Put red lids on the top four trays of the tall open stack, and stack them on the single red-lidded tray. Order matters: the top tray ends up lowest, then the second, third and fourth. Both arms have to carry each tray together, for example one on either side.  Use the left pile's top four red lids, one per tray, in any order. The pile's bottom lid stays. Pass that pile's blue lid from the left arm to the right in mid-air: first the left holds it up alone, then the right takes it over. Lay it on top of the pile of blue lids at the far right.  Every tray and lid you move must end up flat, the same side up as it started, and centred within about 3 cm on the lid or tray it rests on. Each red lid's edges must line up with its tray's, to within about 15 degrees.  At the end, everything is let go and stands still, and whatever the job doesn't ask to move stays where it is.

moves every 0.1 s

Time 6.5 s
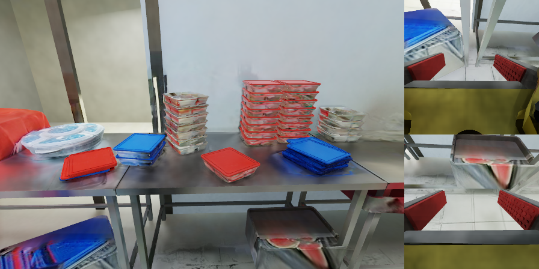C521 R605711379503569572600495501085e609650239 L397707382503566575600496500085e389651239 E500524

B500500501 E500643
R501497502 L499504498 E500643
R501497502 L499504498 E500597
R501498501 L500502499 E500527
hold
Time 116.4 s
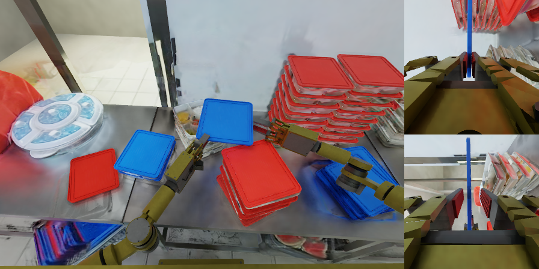C550 R548632379413501550500600499031e653616265 L503631361549500587501600500007e401643237 E500549

R486498501
R490499501
R495499500500499500469
R499499500500499500469
R500500501500500500481
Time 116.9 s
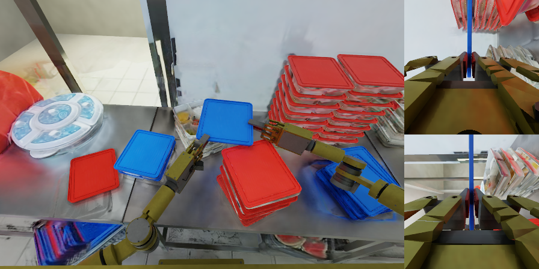C550 R544631379413500549500600500007e651617266 L503631361549500587500600500007e401643237 E500549

R500500500500500500494
R500499500500500500494
R500500500500500500494
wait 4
L500500500500501500520
L500500500500501500520
L500499500500500500518
L500499500500500500505
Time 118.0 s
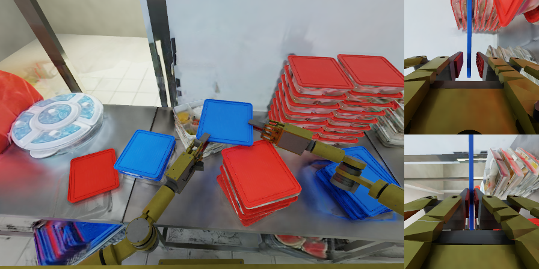C550 R544631379413501549500600499007e651617267 L503631361550500587500600499025e400643237 E500549

hold
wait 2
L499500498
L499500496
L498500486
L496500477
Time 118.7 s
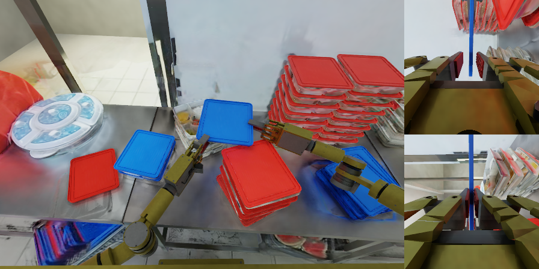C550 R544631379413501549500600499007e651617266 L502631357550500587501600500025e399643234 E500549

R505499497 L492501474
R510499495500501500494 L488502474e493498467
R523500489500502500494 L479505486499499501475e492497471
R534500482500503500494 L471508499498497501475
R545501477500504500494 L460509511498497501486
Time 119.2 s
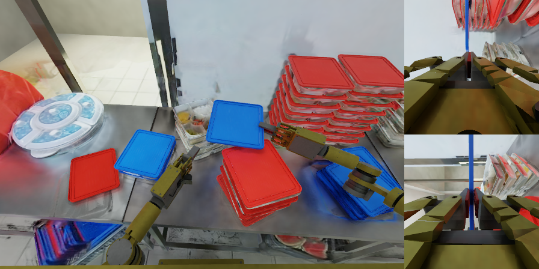C550 R556630373415500552500600500007e657615257 L491633350548502588499600499000e392642223 E500549

R553502473500504500494 L451511518498497501500
R557503471499504499494 L444512522498496501500
R557503471499505499494 L442513524497496502500
R557504471500505499494 L441513524497496502500
R556503470499504500494e515477462 L442513523498496502500
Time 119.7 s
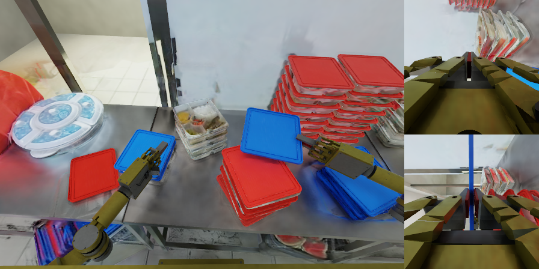C550 R586630358419500559499600500007e667607234 L461640361541508591498600493000e375639224 E500549

R556502471499504500494e513476465 L442513523498496502500
R556503472500505499494 L442513523497496502500
R556503471500505499494 L441512523498496502500
R556503471499505499494 L442512523498496501500
R557507471499507499494 L440513524497496502500e477488506
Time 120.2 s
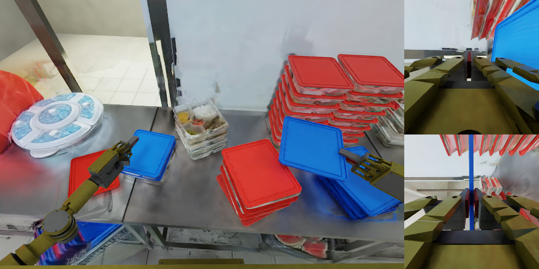C550 R617631342425500566500600500007e670599216 L430647374535513593497599487000e362634226 E500549

R556511472499509500494 L440511524498496502500e477488509
R555516472500511500494 L440512524498495502500
R554520474500513500494 L440514524497495503500
R552526474499516500494 L443519521494493504500e491493508
R551529475500518500494 L444523520492490504500
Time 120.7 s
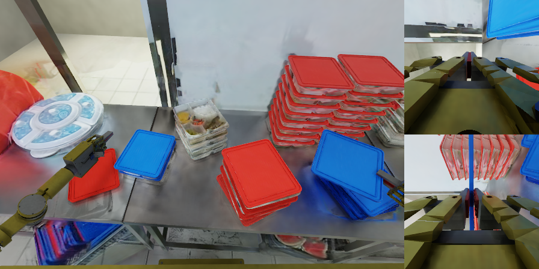C550 R646641328443501582500600500007e662600201 L398656386523522595494598479000e348626234 E500549

R548534476500519500494 L447529517489485501500
R546538477499521500494e474515478 L450538513486483502500
R544539477500522501494e470518481 L458541509483481501500
R542541477500522501494 L460542508482478500500
R537538481500520501494 L468539507483480498500
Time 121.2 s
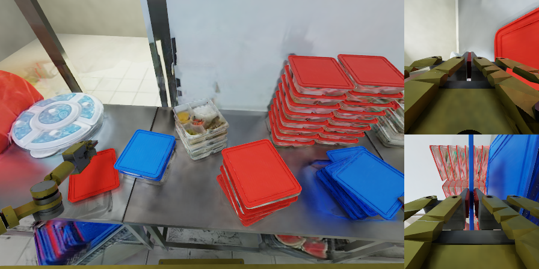C550 R671662315480501598500600499007e647611192 L371678391488550586507587450000e340616254 E500549

R532533484500517501494 L471534507485482497500
R522532489500512500494 L477527506488485497500
R513532493500507500494 L483522504490488496500
R506527497500504500494 L489514504494492497500
R501521500 L494507503497495499500
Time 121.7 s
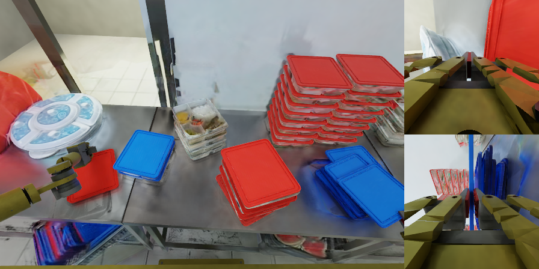C550 R680679310497501600500600499007e640620197 L360691393473566570525575439000e347617267 E500549

R500513501 L497503501
R501509501
R500504501
hold
hold
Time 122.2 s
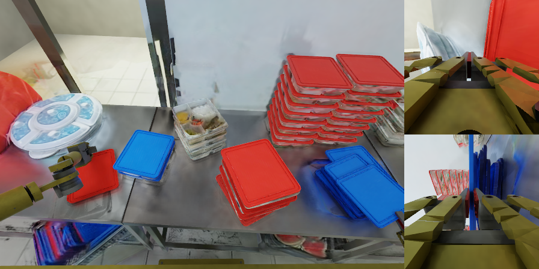C550 R680681311497500600500600500007e640623201 L360692394472567569525574438000e348617268 E500549

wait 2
R500500500500500500520 L499503500
R500500500500500500520 L499506499
R502501498500500500518 L498509498
R503500495500500500505 L497512499
R508500488 L500509493
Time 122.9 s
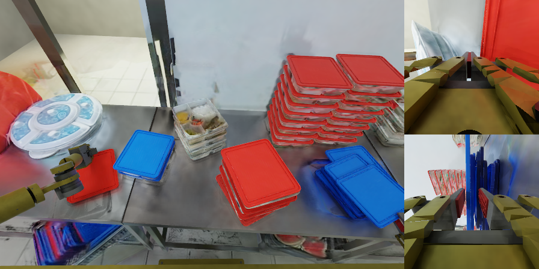C550 R681683309497501600500600499025e640622201 L359696393472567569525574438000e349618267 E500549

R513500482 L503504488
R511501486 L507502483
R507500491 L509500479
R503500496500500500475 L510501476
R501500499500500500475 L510500476
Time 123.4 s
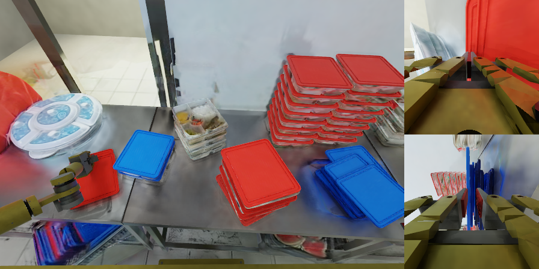C550 R685683303497501600500600499007e642622203 L363696383472567569525575438000e347621260 E500549

R498499505498499500486 L509501477
R496498510497500500500 L510501477
R494496514497500500500 L510501476
R493497516496500500500 L510501475
R493498517495500500500 L510501477
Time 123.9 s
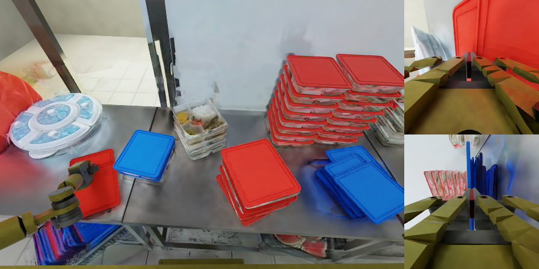C550 R682682311497508600501600492000e642619197 L368696371471566569525575439000e346623252 E500549

R492496518495500500500 L510501478
R493496515496500500500 L507501483
R494496513497500500500 L504501489
R497498508 L502499495
R498498504499500500500 L501498499
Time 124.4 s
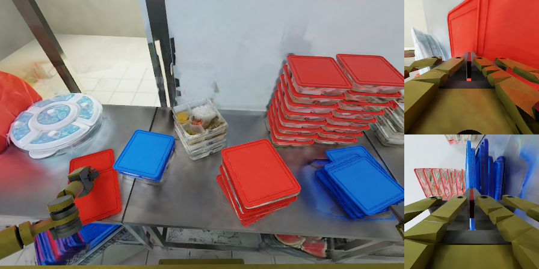C550 R680681317497514599501599486000e641616192 L371696365472567569525575438000e346623247 E500549

R499495498 L499488501504502501500
R500492491 L499480501508505502500
R500484489500500500536 L500483491508506503537
R500475490500500500536 L500485484507505503537
R500462495500499500531 L502492470507503503532
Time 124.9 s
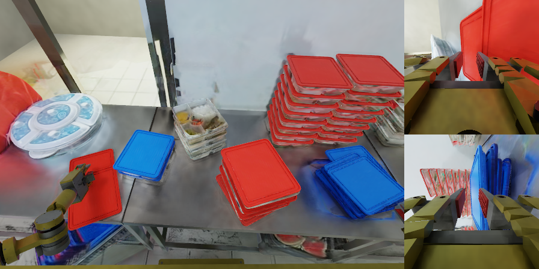C550 R680672313497514599501599486030e641611186 L371688360475555580517583448031e341621238 E500549

R500451499500499500511 L504497460508502503512
R498445508502496500500 L507501447509502503500
R497444517503493500500 L507502437510502503500
R495448529505489501500 L508501434510503504500
R492451538507486501500 L507501435510503504500
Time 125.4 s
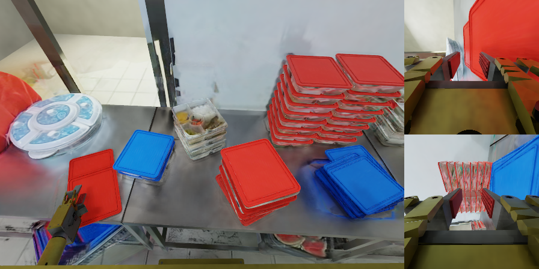C550 R678644322484508598501600492036e651599185 L375685331476536590510593466037e341619215 E500549

R491456545508484501500 L508500435511503503500
R490458550510482502500 L508500435511502503500
R485466547507483502500 L508500439510502503500
R479470544505485501500 L508499442510503503500e512501482
R468479538502487500500 L507501453508504503500e510502489
